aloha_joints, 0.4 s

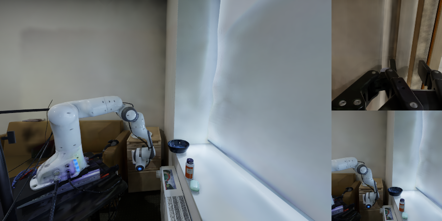R joints -15 80 4 -95 122 95 -90, 637 102 125, 72 69 3, -4 -1 100, 40. Camera -118 -785 702, 78 61 -13, 62 -79 2
[-0.260, 1.394, 0.077, -1.654, 2.134, 1.654, -1.577, 0.45]

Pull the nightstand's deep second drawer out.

[-0.236, 1.398, 0.081, -1.624, 2.141, 1.708, -1.536, 0.45]
